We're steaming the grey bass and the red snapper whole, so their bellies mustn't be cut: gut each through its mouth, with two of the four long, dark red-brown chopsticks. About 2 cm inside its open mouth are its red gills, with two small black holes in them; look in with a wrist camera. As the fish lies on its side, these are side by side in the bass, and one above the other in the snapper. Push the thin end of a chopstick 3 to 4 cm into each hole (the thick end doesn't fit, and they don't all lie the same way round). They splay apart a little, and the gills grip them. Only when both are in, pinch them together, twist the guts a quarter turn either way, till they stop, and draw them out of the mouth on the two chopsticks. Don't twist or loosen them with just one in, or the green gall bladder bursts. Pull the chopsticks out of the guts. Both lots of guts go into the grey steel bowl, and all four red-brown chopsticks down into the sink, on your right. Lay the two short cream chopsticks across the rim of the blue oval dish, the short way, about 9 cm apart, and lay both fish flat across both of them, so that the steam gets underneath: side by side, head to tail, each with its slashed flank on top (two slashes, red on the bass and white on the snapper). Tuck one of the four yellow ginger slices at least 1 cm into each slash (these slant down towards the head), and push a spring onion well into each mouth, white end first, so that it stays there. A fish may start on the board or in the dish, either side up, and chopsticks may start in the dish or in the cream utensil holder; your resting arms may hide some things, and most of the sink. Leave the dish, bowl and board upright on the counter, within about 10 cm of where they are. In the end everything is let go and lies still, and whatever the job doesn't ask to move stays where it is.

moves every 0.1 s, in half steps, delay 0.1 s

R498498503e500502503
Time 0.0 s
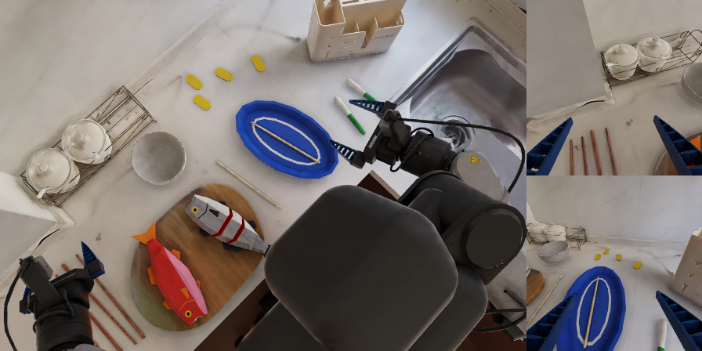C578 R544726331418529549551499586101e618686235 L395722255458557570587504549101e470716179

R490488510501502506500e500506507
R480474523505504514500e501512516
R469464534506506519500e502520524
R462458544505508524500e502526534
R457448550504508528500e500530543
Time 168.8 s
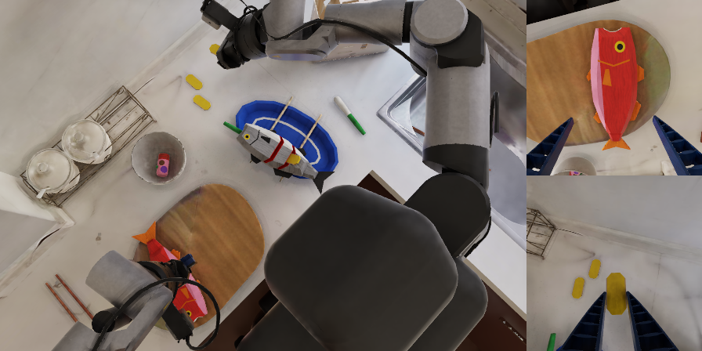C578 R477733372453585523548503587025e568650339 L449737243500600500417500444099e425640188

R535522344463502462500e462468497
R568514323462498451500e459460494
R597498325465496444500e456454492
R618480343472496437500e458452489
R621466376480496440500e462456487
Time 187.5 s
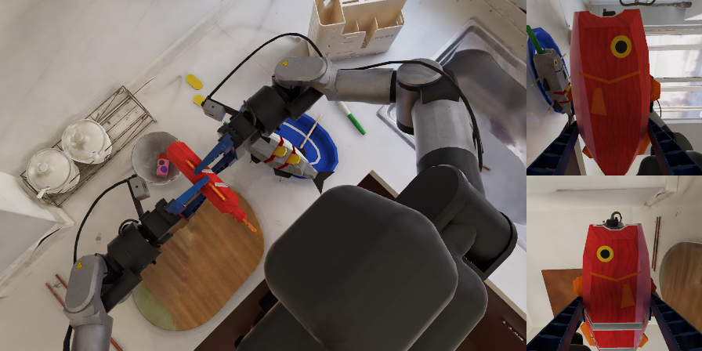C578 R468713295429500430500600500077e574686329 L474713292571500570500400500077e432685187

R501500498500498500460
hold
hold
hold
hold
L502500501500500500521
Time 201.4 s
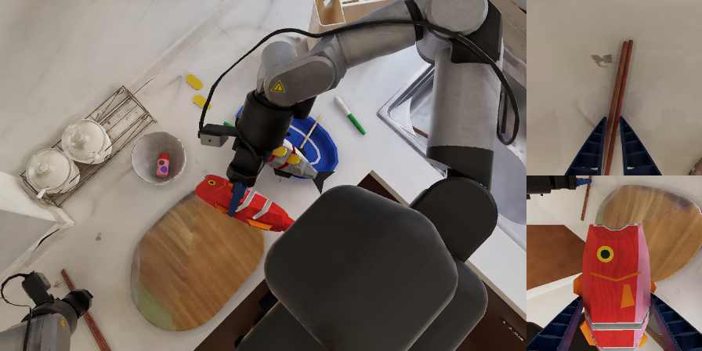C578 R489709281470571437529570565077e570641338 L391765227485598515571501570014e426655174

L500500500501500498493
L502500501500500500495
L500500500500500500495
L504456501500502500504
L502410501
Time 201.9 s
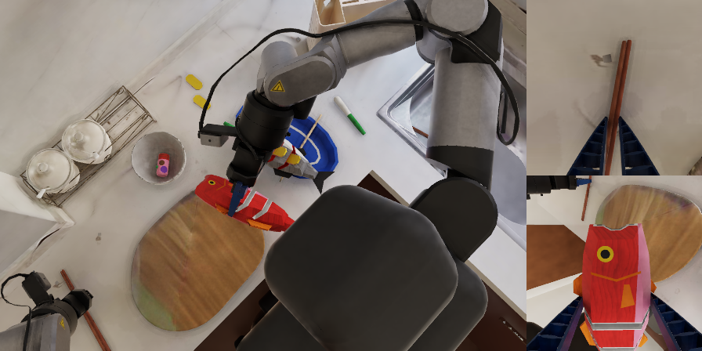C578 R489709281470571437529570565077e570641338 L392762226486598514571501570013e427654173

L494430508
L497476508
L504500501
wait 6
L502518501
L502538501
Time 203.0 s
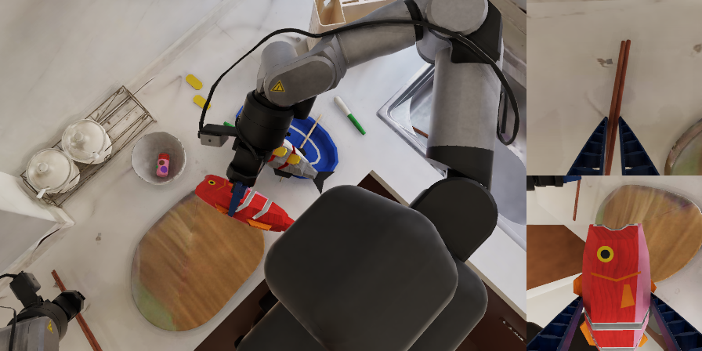C578 R489709281470571437529570565077e570641338 L391754228484598515572501570013e427650171

L502550497
L501550496
L501536496
L501522496
L498510496500498500514
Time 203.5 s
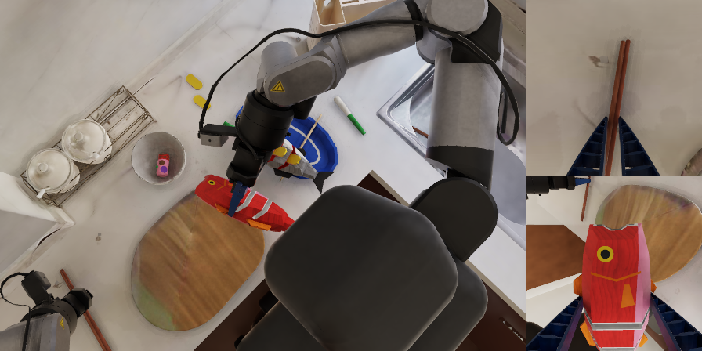C578 R489709281470571437529570565077e570641338 L391764228485598515572501570013e426654173

L500504497500498500512
L500502497500498500507
hold
L500502497
L500502497
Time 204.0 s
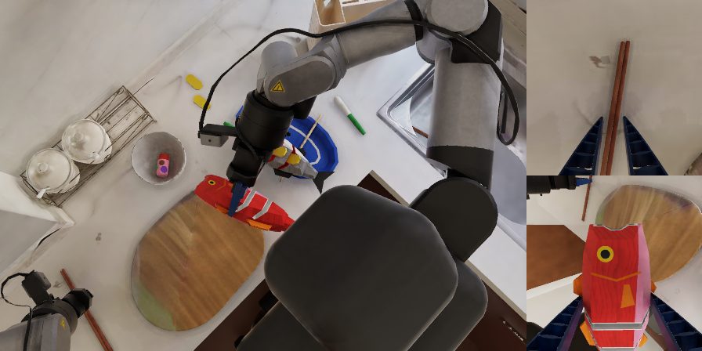C578 R489709281470571437529570565077e570641338 L391764228485598515571500570024e426655174

L500484497
L498468499
L477472528500508500500
L458488553501514498500
L468496543503506500500
L468498539502506501500
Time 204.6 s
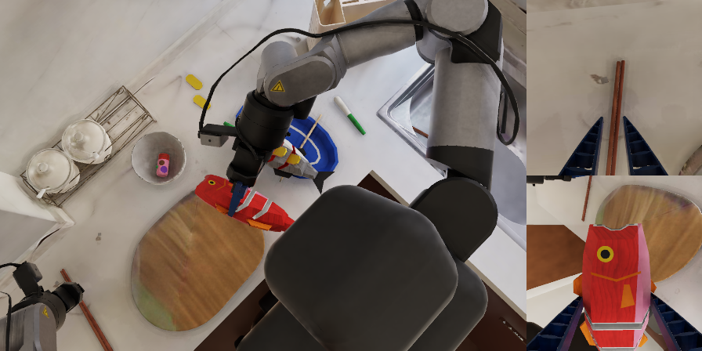C578 R489709281470571437529570565077e570641338 L386760234486598516575500566024e425656179

L464502541500510500500
L463498550502508501500
L477498528
L483498522501502498500
L482500521501504498500
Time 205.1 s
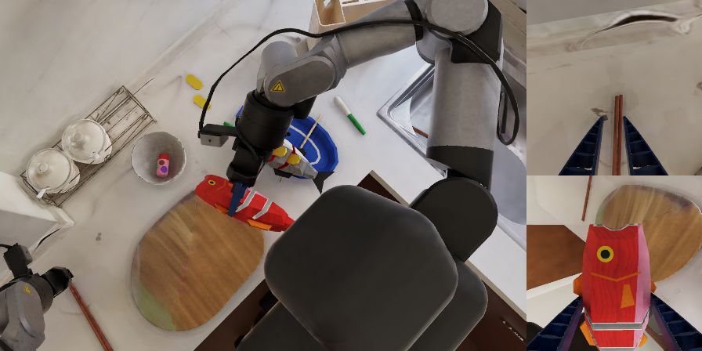C578 R489709281470571437529570565077e570641338 L379761241488598516580500560024e424661187

L481500526502504501500
L484500521
L487498520502502501500
L500500500500500500500
L500500500
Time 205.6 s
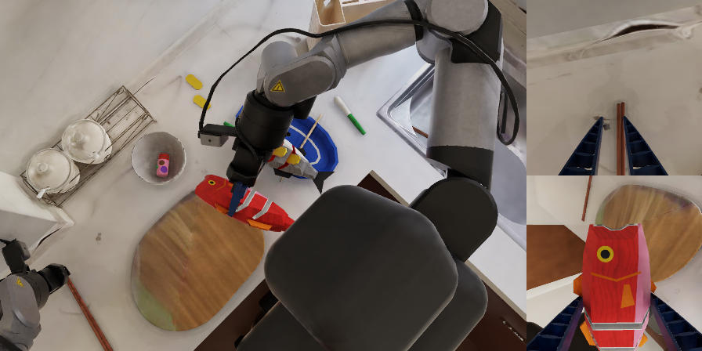C578 R489709281470571437529570565077e570641338 L378761242489598516581500559024e424662190

L498502503
hold
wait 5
L496500505505502504500
L494500508510502507500
L495502506511500508500
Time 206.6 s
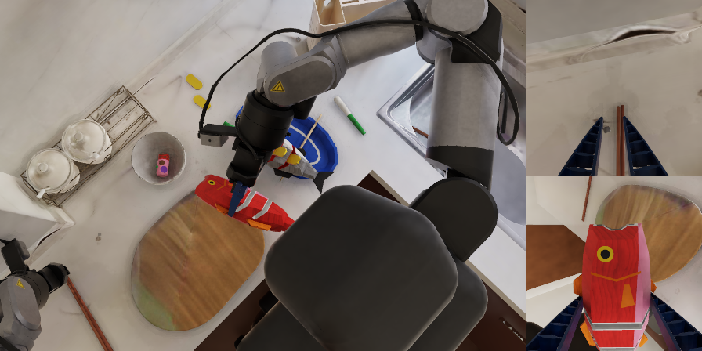C578 R489709281470571437529570565077e570641338 L377761243486597520581500558024e424662188

L498502503510500507500
L498502503510500507500
L495502506511500508500
L495504506511502508500
L498504503508500506500
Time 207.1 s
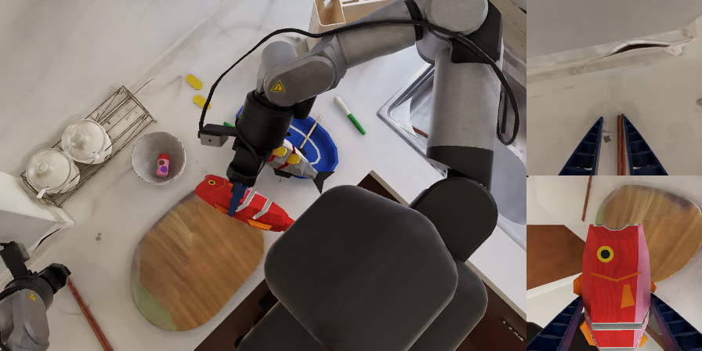C578 R489709281470571437529570565077e570641338 L375761246479593530582500558024e425662183

L498502503508500506500
L497502508511502508500
L496504505511500508500
L499506502508500506500
L499508502506500505500
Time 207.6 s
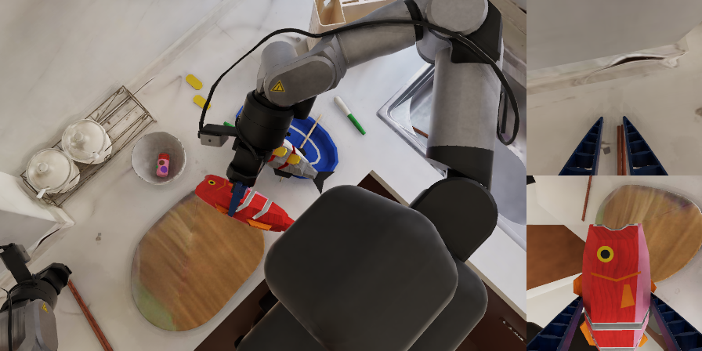C578 R489709281470571437529570565077e570641338 L374761248473589538582501558024e426662180

L498508503509500504500
L499508502510502507500
L501508498
L504510495
L502510497
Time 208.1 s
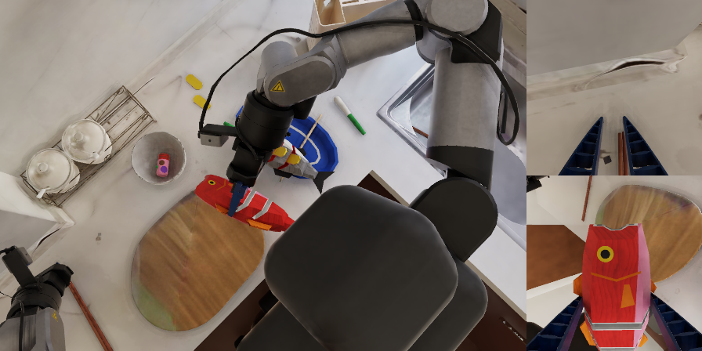C578 R489709281470571437529570565077e570641338 L373762249469584544582501557024e426663178

L502510497
L502508497
L501508496
L501510496
L502510497
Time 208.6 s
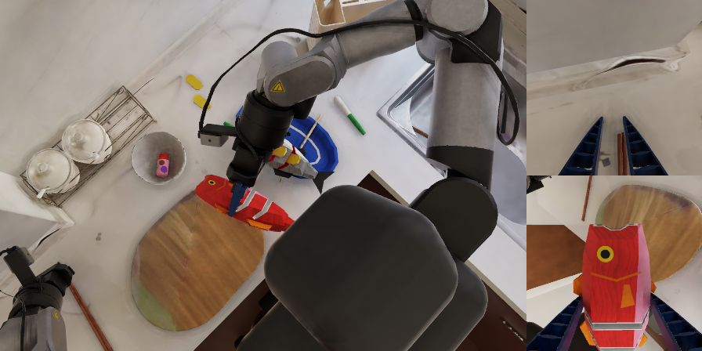C578 R489709281470571437529570565077e570641338 L373764249469584544582501557024e426664178

L502510497
L501510496
L501508496
L502506494
L504506495
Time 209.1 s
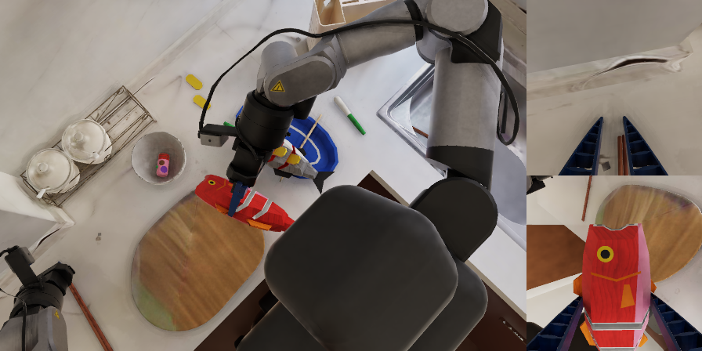C578 R489709281470571437529570565077e570641338 L373765249469584544582501557024e426665179

L504506495
L504506495
L500500500
hold
hold
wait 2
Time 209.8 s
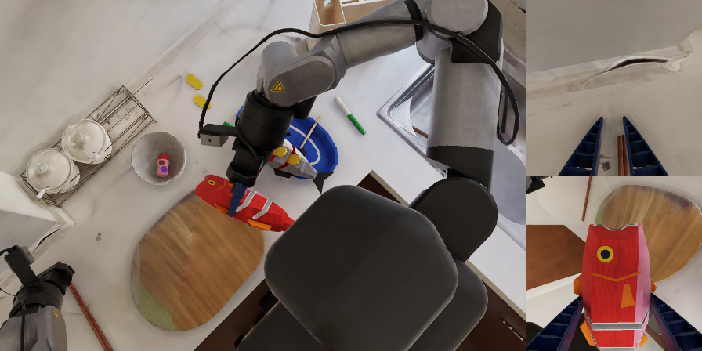C578 R489709281470571437529570565077e570641338 L373765249469585543582501557024e426664179

L505500494
L510500487
L512500481
L514502478
L516502479
L514504481
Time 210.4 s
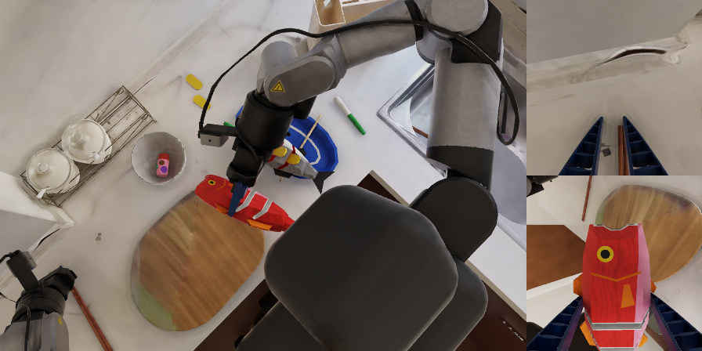C578 R489709281470571437529570565077e570641338 L375764246469584543582501557024e427663176

L514504481
L516504479
L511504486
L505502494
L492502491
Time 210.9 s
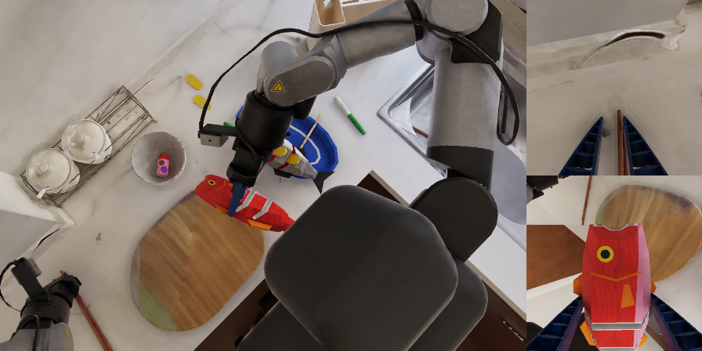C578 R489709281470571437529570565077e570641338 L377764243469585543582501557024e427661173

L481502486
L473500480
L473500482
L473500482
L475502484
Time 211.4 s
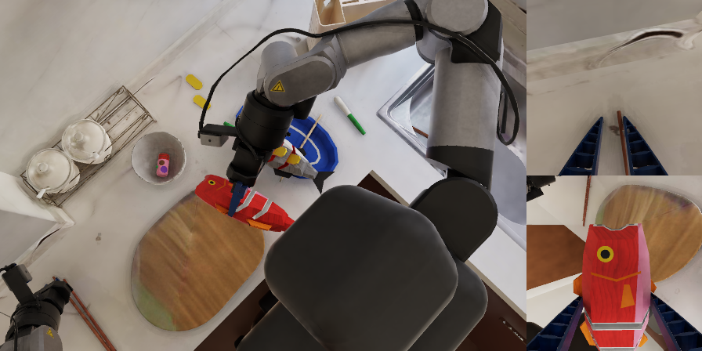C578 R489709281470571437529570565077e570641338 L371764239469585543582501557024e427662173

L476502482
L475500484
L487478488
L499456492
L522456481492492491500
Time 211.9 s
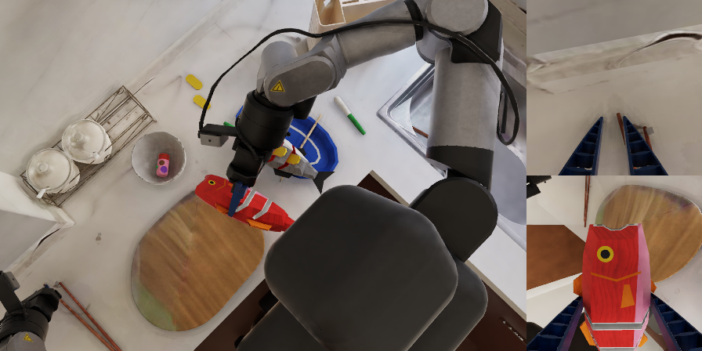C578 R489709281470571437529570565077e570641338 L367760236469585543582501558024e428661172

L544468468482484484500
L550476467479486484500
L542480474481490486500
L534486478485490486500
L518490489493494492500
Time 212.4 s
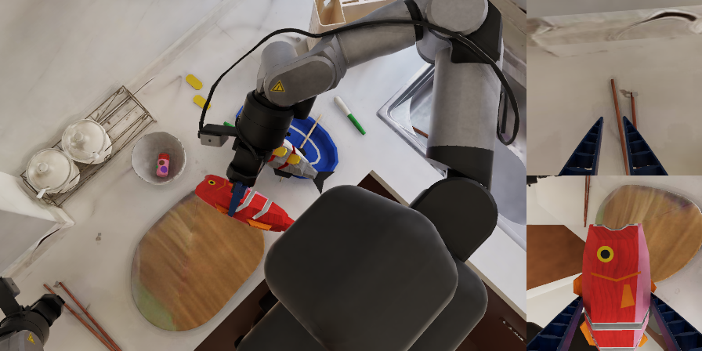C578 R489709281470571437529570565077e570641338 L378755228478594525573499568024e428652170

L516492489494496495500
L520494487492494494500
L517494488494496495500
L513494490495496494500
L512494491496496495500
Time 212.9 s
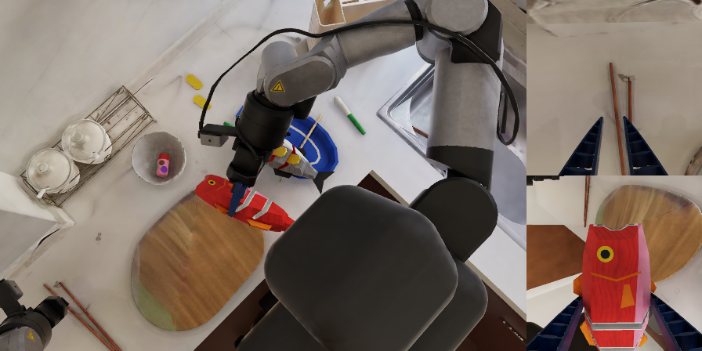C578 R489709281470571437529570565077e570641338 L382753225481596519571500571024e428650170

L509494494497496498500
L509496494497498498500
L509496494495498496500
L510496493495496496500
L507498498
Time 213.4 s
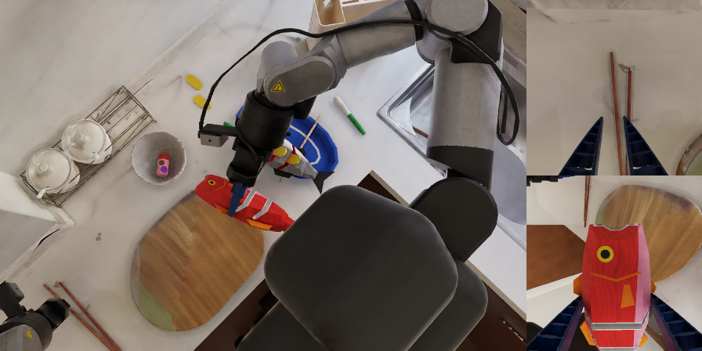C578 R489709281470571437529570565077e570641338 L384752223484598515568500573024e428649170

L504500498
hold
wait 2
L501518498500498500500e498510506
L506554502498492499500e494528515
L511566498498490499500e494536518
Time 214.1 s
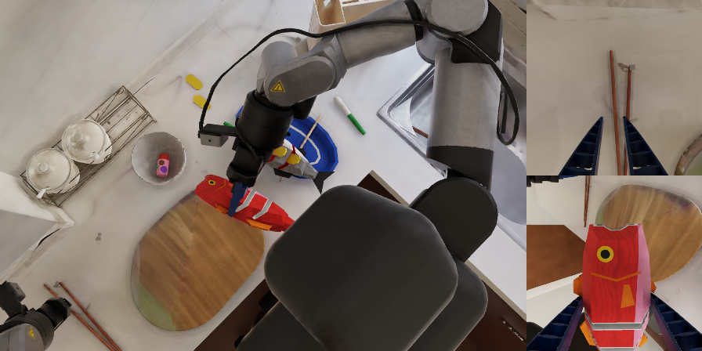C578 R489709281470571437529570565077e570641338 L385756224484598514566500575024e427650171

L511538496e497520508
L502510494
hold
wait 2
L498502499500500500494
L498502499500500500494
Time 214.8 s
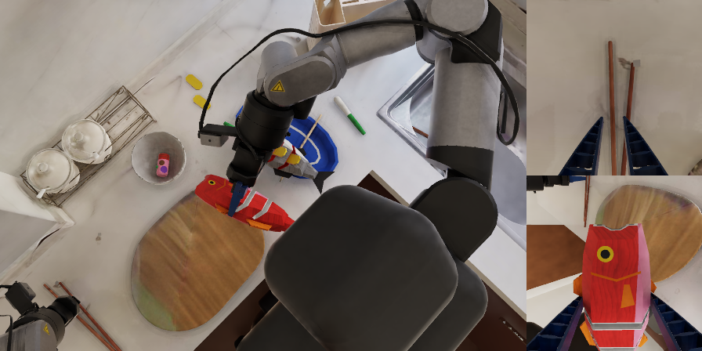C578 R489709281470571437529570565077e570641338 L386761223484598513564500577022e427653172

L502500501500500500491
L502500501500500500494
hold
hold
hold
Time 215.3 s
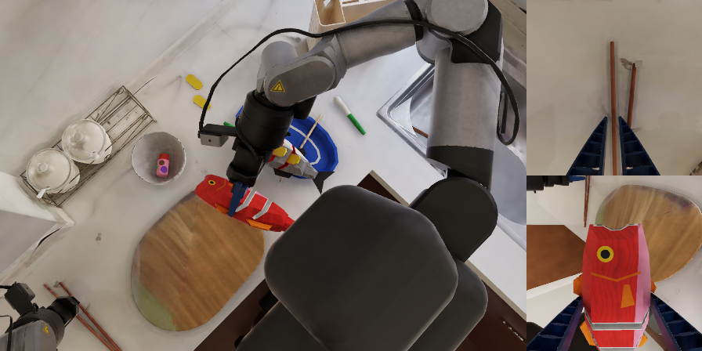C578 R489709281470571437529570565077e570641338 L386761223484598513564500577014e427653172

hold
L502506501
L502510501
L501512498
L500512497
L498510499
L500508500
L500508497
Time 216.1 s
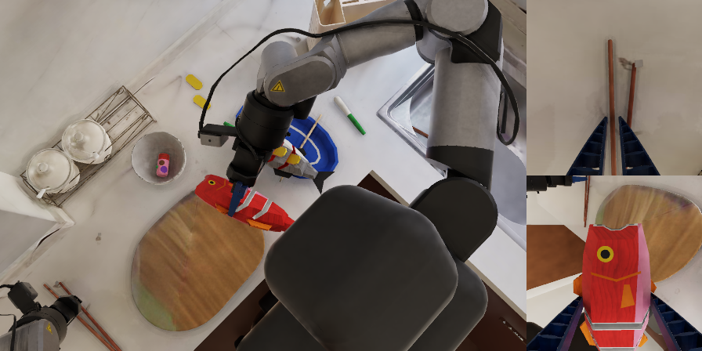C578 R489709281470571437529570565077e570641338 L386763224484598514564500577014e427655173

L500508497
L500508497
L500506500
L500506497
L500508497
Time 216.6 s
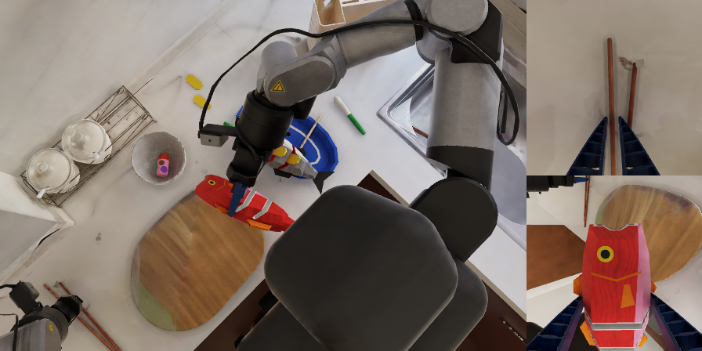C578 R489709281470571437529570565077e570641338 L386765224484598513564500577013e426656173

L500500500
L500500500
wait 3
L500498500
L500498500500500500495
L500498500500500500495
L500498500500500500494
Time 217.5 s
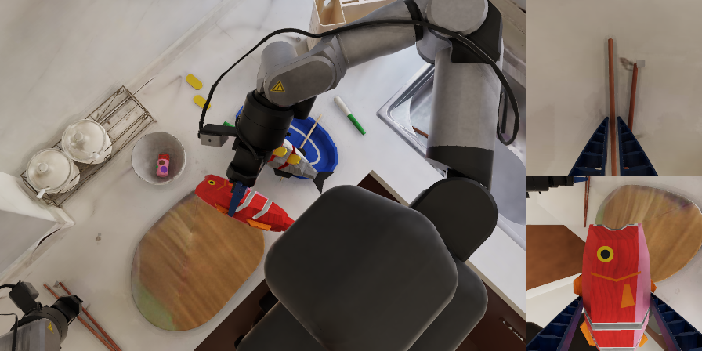C578 R489709281470571437529570565077e570641338 L386765224484598513564500577009e426656174

L500500500500500500495
L499500502502500501495
L499498502502500501495
hold
L501456498500500500504
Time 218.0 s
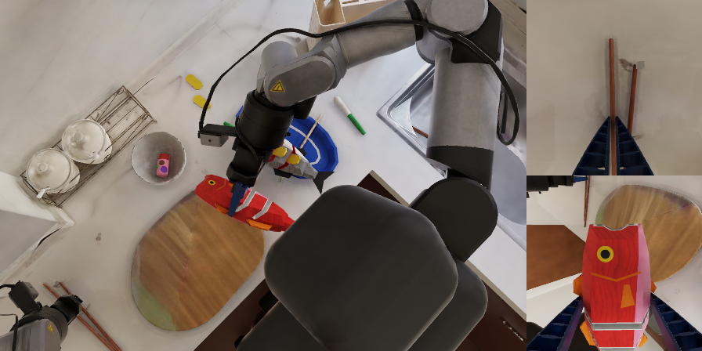C578 R489709281470571437529570565077e570641338 L386764224483598514564500577005e427654173

L501410498
L494430508
L496476509
hold
hold
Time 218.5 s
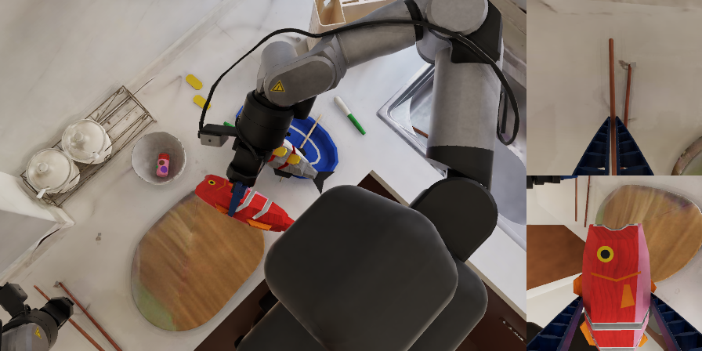C578 R489709281470571437529570565077e570641338 L386753224483598514564500577005e428649170

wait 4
L500498503e499500502
L502498507500504500500e499502502
L504498511500510500500e499502504
L507498518501514498500e498504506
L509496522501516498500e498504506
L508494526503520500500e498504506
L510494530503524500500e497504508
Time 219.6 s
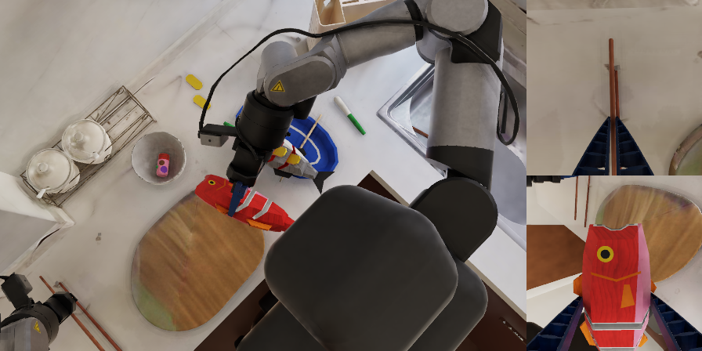C578 R489709281470571437529570565077e570641338 L388752228486598517575499567005e427650171

L514492535503528500500e497506510
L514488541504530501500e497506510
L515486544504534501500e497506510
L521486546504538501500e496506512
L521484548506538502500e496506512
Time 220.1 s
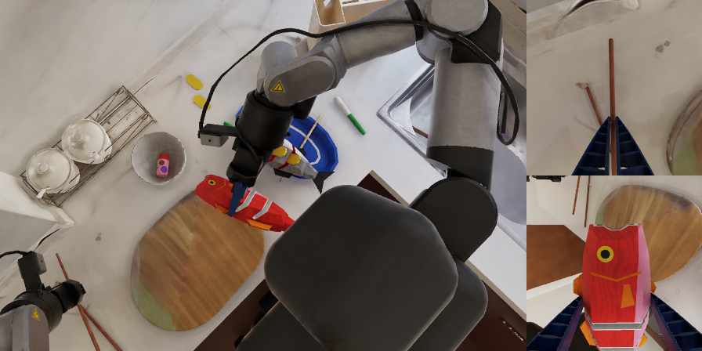C578 R489709281470571437529570565077e570641338 L393750239492597523591498540006e426651174

L524484551508540503500e496506512
L528482556509544504500e498508513
L529478554509546504500e496508515
L531478556510548503500e496508515
L532476557510548503500e497508518
